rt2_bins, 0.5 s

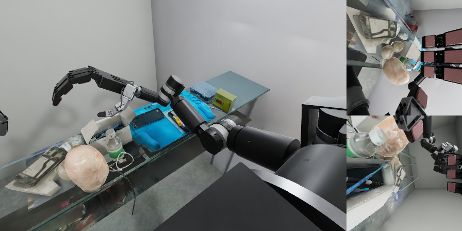R 618 -60 227, -68 72 16, 73 68 3, 100, tips -31 88 164, 22 193 214, 18 219 189, 19 239 159. L 588 174 282, -59 -78 19, -74 62 26, 40, tips -21 -99 156, -32 -139 155, -37 -159 131, -36 -177 103. Base. Head -36 41. Camera 96 -37 595, 61 -44 -66, -58 -81 0

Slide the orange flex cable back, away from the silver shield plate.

0 145 111 130 136 118 100 38 128 128 128 128 128 128 128 128 128 128 128 128 128 128 128 128 128 128 173 128 128 128 128 128 128 128 128 128 128 128 128 128 128 128 128 128
